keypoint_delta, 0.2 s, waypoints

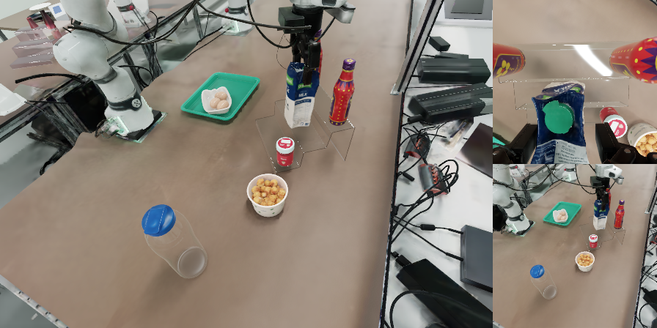R 115 385 659, -3 100 -1, 21 -1 -98, 64. Camera 648, -9 75 66, 99 11 0

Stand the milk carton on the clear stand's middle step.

R502494503502499503502501504
